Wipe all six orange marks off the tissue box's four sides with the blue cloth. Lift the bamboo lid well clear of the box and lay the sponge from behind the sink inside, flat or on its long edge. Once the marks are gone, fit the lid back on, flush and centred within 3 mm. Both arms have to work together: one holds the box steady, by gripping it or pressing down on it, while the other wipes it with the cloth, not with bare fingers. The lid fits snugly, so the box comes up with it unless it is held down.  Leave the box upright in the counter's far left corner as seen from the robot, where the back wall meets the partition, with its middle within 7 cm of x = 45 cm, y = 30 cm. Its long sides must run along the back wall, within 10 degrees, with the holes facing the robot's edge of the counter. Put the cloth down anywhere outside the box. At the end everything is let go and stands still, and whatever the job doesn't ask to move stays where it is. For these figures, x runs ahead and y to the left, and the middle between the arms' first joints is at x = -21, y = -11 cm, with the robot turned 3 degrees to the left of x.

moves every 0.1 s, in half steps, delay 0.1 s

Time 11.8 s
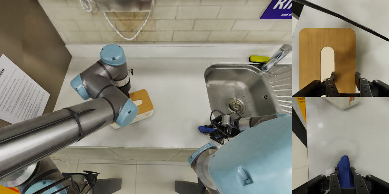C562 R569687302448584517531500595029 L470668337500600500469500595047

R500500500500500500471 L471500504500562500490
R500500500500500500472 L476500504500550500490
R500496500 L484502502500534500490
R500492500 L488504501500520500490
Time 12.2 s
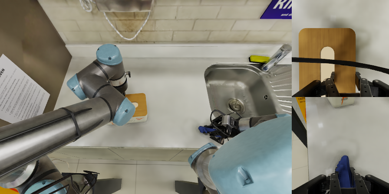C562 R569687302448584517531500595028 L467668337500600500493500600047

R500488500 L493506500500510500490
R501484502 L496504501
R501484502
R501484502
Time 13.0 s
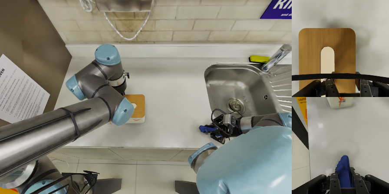C562 R569685302448584517531500595027 L466668338500600500500500600047

R500490500
R501490502
R501490502
R501490502
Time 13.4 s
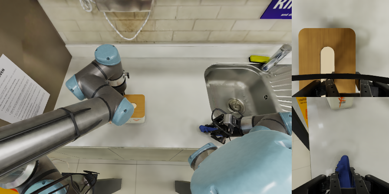C562 R569683302448584517531500595027 L466668338500600500500500600047

R501490502
R501492502
R501492502
R501492502
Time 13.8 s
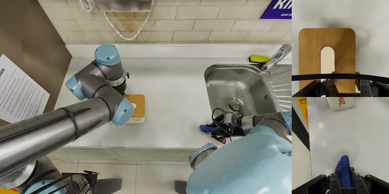C562 R569682302448584517531500595027 L466669338500600500500500600047

R500490500
R500490500
R500492500
R501494502
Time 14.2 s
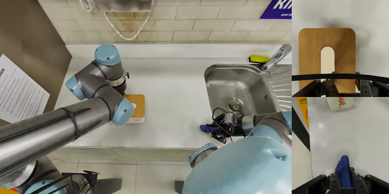C562 R569681302448584517531500595027 L466669338500600500500500600047

R501496502
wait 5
R496498505
R488492521500496500490
R469484544500492500490
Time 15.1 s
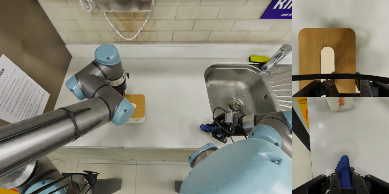C562 R569681302448584517531500595027 L466669338500600500500500600047

R447472571501486502490
R416464596502480503490
R381456616505474507490
R342452626504470509490
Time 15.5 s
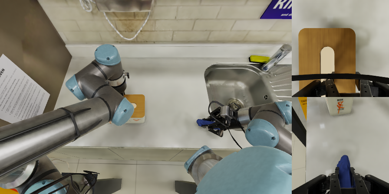C562 R564678310447583515526500596027 L466669338500600500500500600047

R306450624504468512490
R276450613502466513490
R319464581501474512490
R312466564501476512490
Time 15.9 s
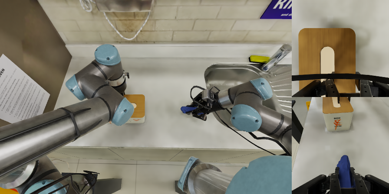C562 R543672325442581509514499599027 L466669338500600500500500600047

R317472546498478511490
R326474534498478511490
R356480521499482508490
R399488513499488506490
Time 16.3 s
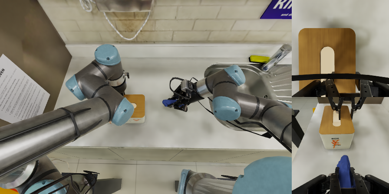C562 R522668331438578503504500600027 L466669338500600500500500600047

R440494505498492504490
R468498503
R486500500
R493500500
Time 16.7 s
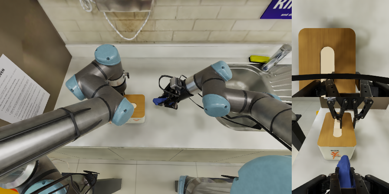C562 R512667332436577500500500600027 L466669338500600500500500600047

hold
hold
hold
hold
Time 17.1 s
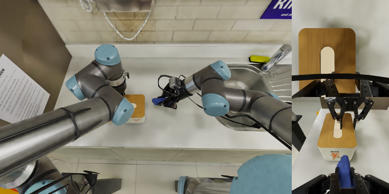C562 R511667332436577499499501600027 L466669338500600500500500600047

hold
R496510501
R491522501
R486532500
R480540499
R477542499
R477544499
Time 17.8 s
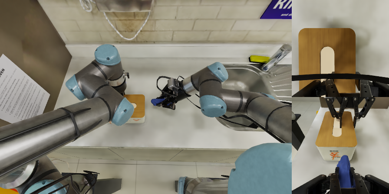C562 R510670333436577499500501600027 L466669338500600500500500600047

R477544499
R477544499
R477544499
R476544500
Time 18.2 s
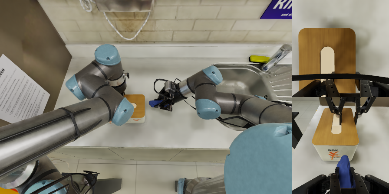C562 R507675333436577499500501600027 L466669338500600500500500600047

R477544499
R475534496
R474526491
R472516488
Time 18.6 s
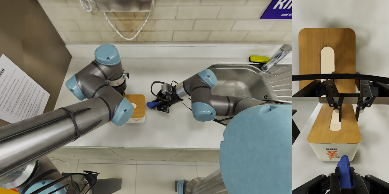C562 R504680333436577499500501600027 L466669338500600500500500600047

R471510486
R475506478
R480504472
R485502462
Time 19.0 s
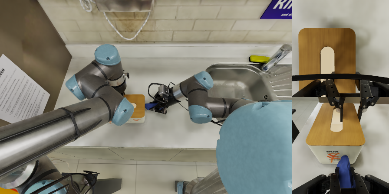C562 R502681332436577499500501600027 L466669338500600500500500600047

R489500454
R492498450
R495498447 L504502499
R496498446 L504502499
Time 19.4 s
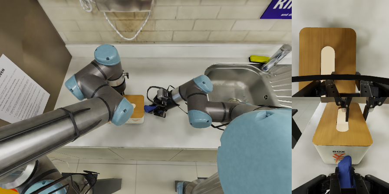C562 R500681327436577499500501600027 L466669337500600500500500600047

R503490456 L504502499
R512480465 L504502499
R519472472 L504502499
R524468478 L504502499
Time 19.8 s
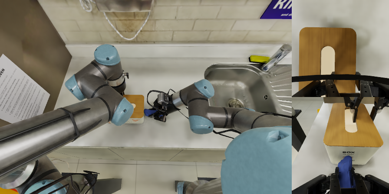C562 R501680322436577499500501600027 L466669338500600500500500600047

R529464482
R530464484
R532464483
R530466484
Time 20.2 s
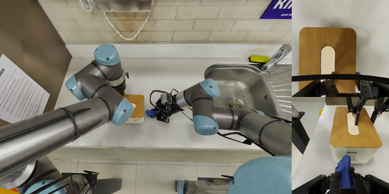C562 R504676320436577499500501600027 L466669338500600500500500600047

R530466484
R530464484
R530464484
R531464485
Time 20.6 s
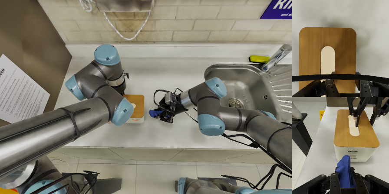C562 R507672318436577499500501600027 L466669338500600500500500600047

R531462485
R525470490
R518478495
R510488498
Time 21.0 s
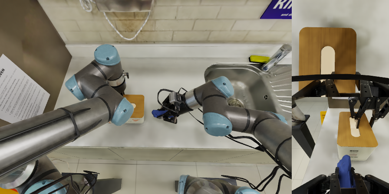C562 R511668316436577499500501600027 L466669338500600500500500600047

R506494498
hold
hold
hold
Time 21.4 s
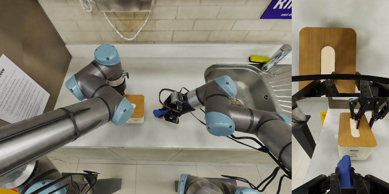C562 R512666316436577499500501600027 L466669338500600500500500600047

hold
hold
hold
hold
hold
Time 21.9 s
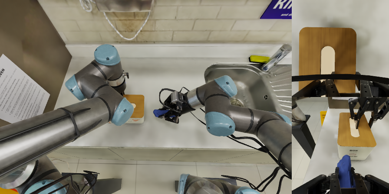C562 R512666316436577499500500600027 L466669338500600500500500600047

hold
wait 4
L503498498500484500490
L503496498500468500490
L502496499500424500490
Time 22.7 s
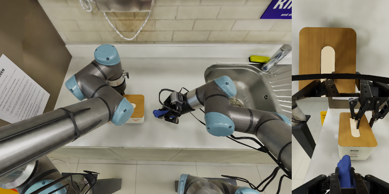C562 R512667316436577499500501600027 L466669338500600500498500600047

L502496499500386500490
L502496499500354500490
L502496499500334500490
L503496500500326500490
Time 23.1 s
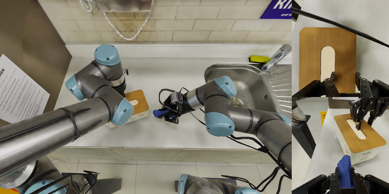C562 R512667316436577499500501600027 L466669337500600500459500591047

L503496500500324500490
L503498500500330500490
L503498500500338500490
L503500500502378499490
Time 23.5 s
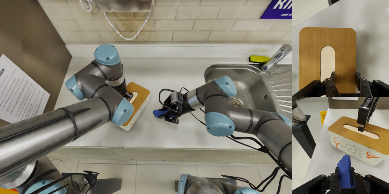C562 R512667316436577499500501600027 L466668337500600500410500544047

L503502500502416499490
L503502500502452499490
L503502500500476500490
L502502499500488500490
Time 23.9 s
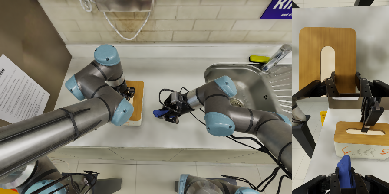C562 R512667316436577499500501600027 L466669338500600500400500504047

hold
hold
hold
hold
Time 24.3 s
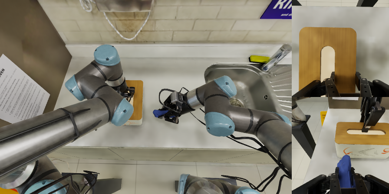C562 R512667316436577499500501600027 L466669338500600501400500500047

hold
R493508497
R485518496
R480528492500502500490
R474536487
R471538486
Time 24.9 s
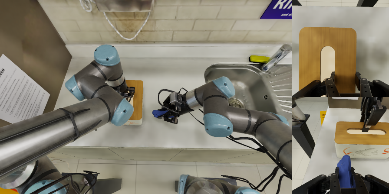C562 R511668316436577500500500600027 L466669338500600501400500500047

R470540485
R470540485
R470540485
R470540485
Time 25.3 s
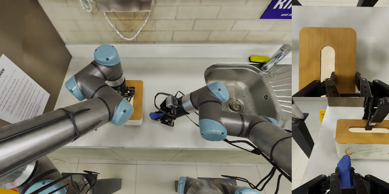C562 R507673315436577500500500600027 L466669338500600501400500500047

R470540485500502500490
R468540486
R470540485
R469532490
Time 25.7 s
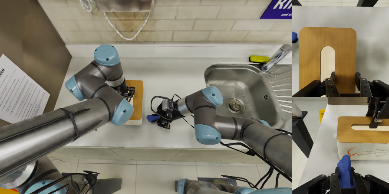C562 R504677313436577501501500600027 L466669338500600501400500500047

R469526495
R470518499
R469512505
R472506512
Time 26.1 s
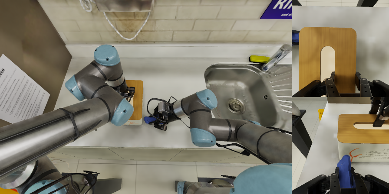C562 R500681313436577501501500600027 L466669338500600501400500500047

R475502520
R484500529
R489500537
R491498543
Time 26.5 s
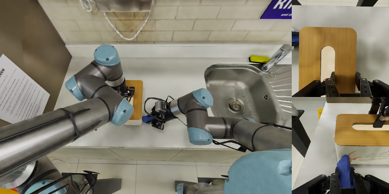C562 R498682315436577500502501600027 L466669338500600501400500500047

R495496548 L502500496
R495496548 L503500498
R497496548 L503500498
R497498548 L503500498
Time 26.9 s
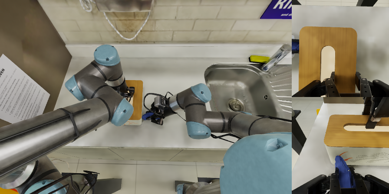C562 R497681320436577501501500600027 L466669338500600501400500500047

R497498548 L502500496
R497498548 L502500496
R498498550 L502500496
R500498549 L503500498
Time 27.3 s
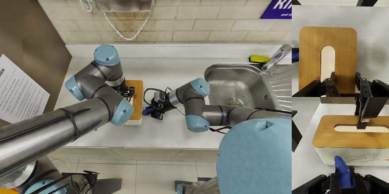C562 R497681326436577501501500600027 L466669338500600501400500500047

R500498549 L503500498
R500498549 L503500498
R500498549 L503500498
R498498550 L502500496
